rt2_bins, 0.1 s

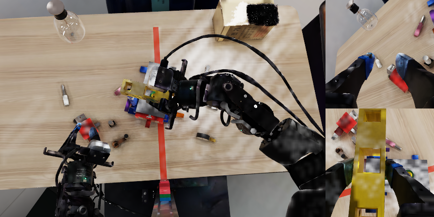R 317 18 198, 22 73 -65, 96 -29 0, 34. L 244 188 172, 94 2 -35, -22 -74 -64, 30. Camera 154 1 750, 22 -2 -98, -5 -100 1

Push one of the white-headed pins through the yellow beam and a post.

0 128 128 128 129 128 128 255 133 134 126 120 135 138 175
